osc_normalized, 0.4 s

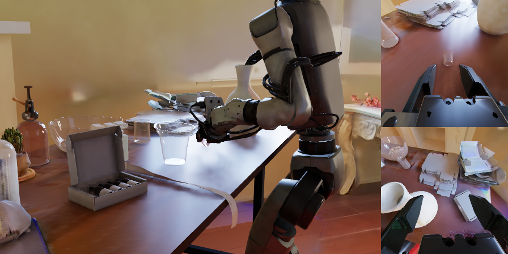R 241 -272 215, 72 33 -61, 40 -92 -3, 82. L 207 40 27, 60 -62 -51, -74 -67 -6, 42. Camera -380 1044 308, 53 -82 -21, -84 -54 1

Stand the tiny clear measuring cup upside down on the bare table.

[0.000, 0.000, 0.000, 0.000, 0.000, 0.000, -1.00, 0.000, -0.003, 0.002, 0.000, 0.000, 0.000, -0.03]
